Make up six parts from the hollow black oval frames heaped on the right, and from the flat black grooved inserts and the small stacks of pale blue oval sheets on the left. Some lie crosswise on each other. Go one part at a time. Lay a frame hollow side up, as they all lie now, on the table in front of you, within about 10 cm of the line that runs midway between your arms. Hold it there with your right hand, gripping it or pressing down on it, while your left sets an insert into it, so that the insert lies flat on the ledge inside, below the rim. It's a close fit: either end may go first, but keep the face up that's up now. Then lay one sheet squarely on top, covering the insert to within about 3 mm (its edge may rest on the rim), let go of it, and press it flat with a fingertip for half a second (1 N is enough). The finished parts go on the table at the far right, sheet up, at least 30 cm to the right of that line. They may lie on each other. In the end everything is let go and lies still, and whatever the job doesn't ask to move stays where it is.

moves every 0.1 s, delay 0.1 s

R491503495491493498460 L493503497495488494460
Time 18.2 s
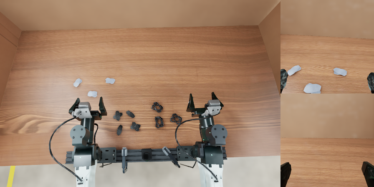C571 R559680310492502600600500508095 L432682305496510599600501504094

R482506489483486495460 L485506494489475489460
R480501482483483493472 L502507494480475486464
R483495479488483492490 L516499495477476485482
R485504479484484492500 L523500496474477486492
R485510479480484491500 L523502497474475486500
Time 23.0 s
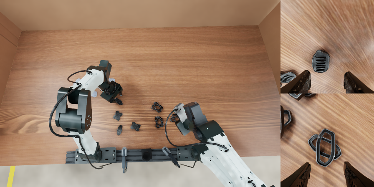C571 R541717283477594526580503560046 L459720315530593482559497581038

R501508495 L496502496499503502500
R500505497 L496502496499502502500
R500502499 L497502496
L497501497
L498501497
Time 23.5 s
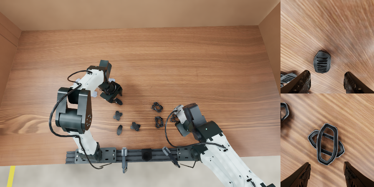C571 R541719282478595524580504559046 L459720314529594481561497580038

L499501498
L500501498
L500501498
L500501498
L500501498
L500501498
L500501498
L500501498
L500501498
L500501498
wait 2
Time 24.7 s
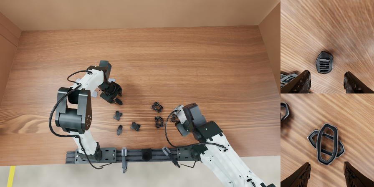C571 R541719282478595524580504559046 L458720314529594480561498579038

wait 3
R498505504 L499503499499499500509
R496509508500499500500 L498507497499498500509
R496512506 L499510497498498500505
R497512502 L499511499
R499509500 L500509502
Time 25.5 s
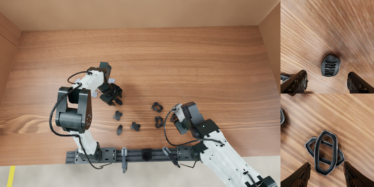C571 R540722284478594524580504559046 L458722312528593478561500580046

R499507499 L500507502
R499503500 L500504502
R499501500 L500502502
L500501502
L500501503
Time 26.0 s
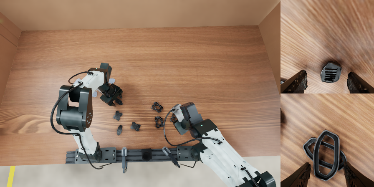C571 R540725284478595524580504559046 L458724312528593478560501580046

L500501502
hold
hold
hold
R500500500501499500479 L500500501500499500472
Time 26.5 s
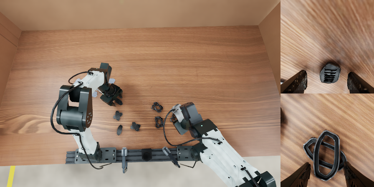C571 R539725284478595524580504560046 L458724312528593478560501580046

R500500500501499500479 L500500501500500500472
R501500499500499500490 L500500499499500500487
R501501499500499499495
R501501499500500499495
R501501499500500499495
R501501499499500500505 L500500501500500500506
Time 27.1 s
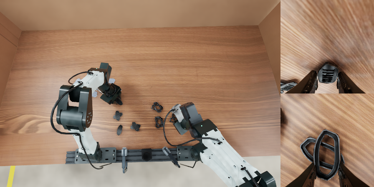C571 R539725284478595524580503560031 L458724313529593479559500581022

hold
hold
hold
R500490502501501500500 L500495501
R500480504501502500500 L500490501501500500500
R492472514502503501500 L500490501
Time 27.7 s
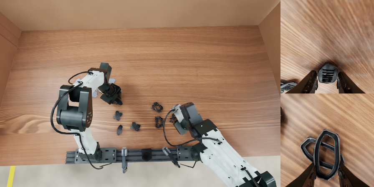C571 R540725283479595522580504560031 L458724312529593478559501581022

R482465528505504503500 L500491503
R464467546506503504500 L500491505503500500500
R454475554504502503500 L500491505503500500500
R447481561504502503500 L501491504503500500500
R446484562504503503500 L501491505503500500500
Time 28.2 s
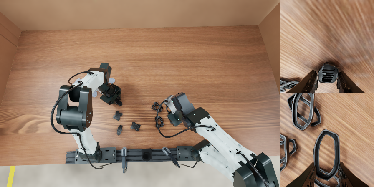C571 R530717295478595522579503562031 L458724312529593477559502581022

R444484563505504504500 L501492505504500499500
R444486563505503504500 L501492505504500499500
R445491561504503503500 L501493505503500499500
R446496559504503503500 L501496503
R453504550503502502500 L500499502
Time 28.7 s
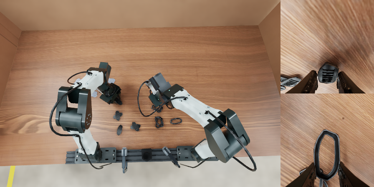C571 R508717318478595524579503562031 L458722313529593479559500581022

R460511542502502502500
R471513531502502501500
R477513524502502502500
R484508517502502502500
R487504513502502501500
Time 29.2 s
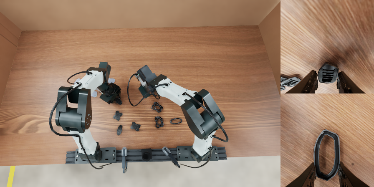C571 R498725329479595523579503561031 L458722313529593479559500581022

R489501511
R490500511502502501500
R491502509
R492504508500502501500
R493504507500501501515
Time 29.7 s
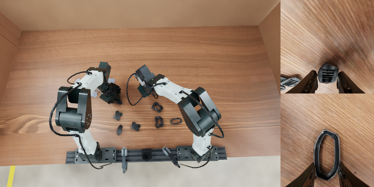C571 R497727331479595523579503561031 L458722313529593479559500581022

R493504506500501501515
R494504505500501501509
R494504504
R494504504
R494504504
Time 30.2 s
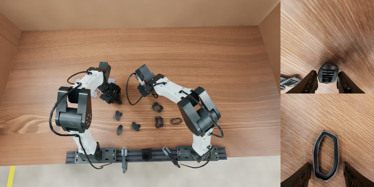C571 R496727332479595524579502561045 L458722313529593479559500581022

R494489504502501503500
R495474503505501504500
R496474502511500508500 L500493500501500501500
R496474501517499513500 L499486500502500501500
R500480495520498516500 L504479509504503502500
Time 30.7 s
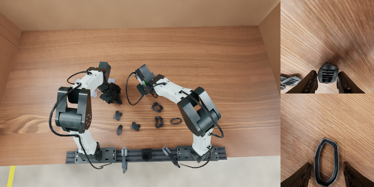C571 R494725334474592530580502561045 L458721313529593480559499581022

R504489490521497516500 L508477519506505503500
R506493487521497515500 L521481540509509504500
R507494487521497515500 L532485553510513505500
R505489489519497515500 L542494560509514505500
R505488490517496513500 L543506557506513506500
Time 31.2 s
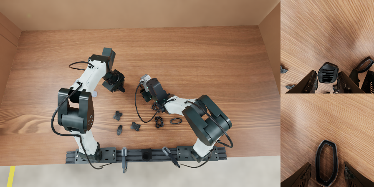C571 R495724333454568557579501561045 L465708330526596492566488574022

R504488493513497510500 L543514542504511505500
R504493494509497507500 L543518529503509504500
R503500495504498503500 L527518511499506504500
R503503495 L513518501497503503500
R502501498 L503517496496500503500
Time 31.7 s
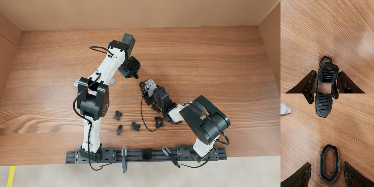C571 R495721331445551566577501563045 L482708346523597498576483563022

R502498499 L499517497496500503500
R502498499 L499522497495500503500
R501497499 L499527497494500503500
R502498499 L500524496494500503500
R502497500 L500516497496500502500
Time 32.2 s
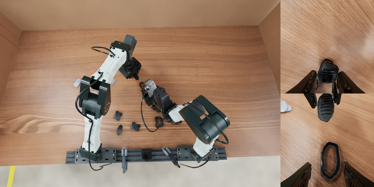C571 R495721330445552565577501564045 L482711345522598495576486563022

R501497501 L501509498
R500496501 L501508498
R500496501 L501508498
R500496501 L501509498
R500496501 L501508497
R500496501 L500507498
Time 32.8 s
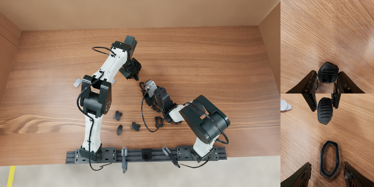C571 R496722330445552565576501565045 L482713345521598494576488563022

R500496501 L500503499
R500496501
R500498501
R500499500
hold
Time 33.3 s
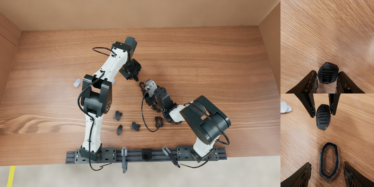C571 R496721331444551566577501564045 L481714345520598493576489564022

hold
R500504503499499499500
R501509505498498498500
R500512505498499498500
R497515504497499498500
R496516503497499498500
R496514504497499498500
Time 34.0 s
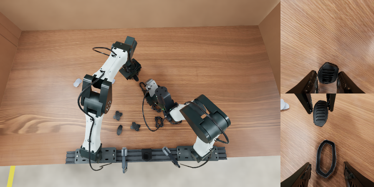C571 R497722331445552565576501565045 L481714345520598493576489564022

R496510505
R496508505
R496508504
R496508504
R496508504
R497508504
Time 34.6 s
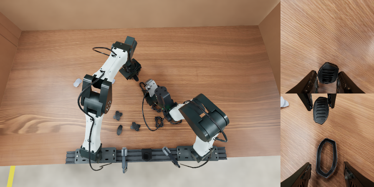C571 R496723331444553564576501565045 L481714345520598493576489564022

R498507502
R499505501
R499502501
hold
hold
